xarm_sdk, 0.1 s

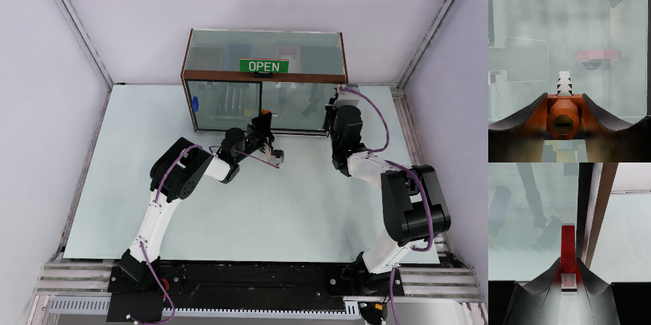R 485 -243 176, 98 -5 -17, -5 -100 0, 12. L 502 -51 104, 64 -76 -1, 0 1 -100, 32. Camera -169 6 955, 51 2 -86, 2 -100 -2
right.set_servo_cartesian([485.0, -243.5, 175.7, -179.3, -80.1, -3.6])
right.set_gripper_position(119)
left.set_servo_cartesian([501.8, -50.6, 104.4, -90.3, 0.2, -139.9])
left.set_gripper_position(314)

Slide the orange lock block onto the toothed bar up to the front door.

right.set_servo_cartesian([484.2, -273.2, 173.7, -187.2, -79.6, -1.4])
right.set_gripper_position(0)
left.set_servo_cartesian([504.5, -30.0, 102.5, -91.4, 0.1, -138.0])
left.set_gripper_position(0)
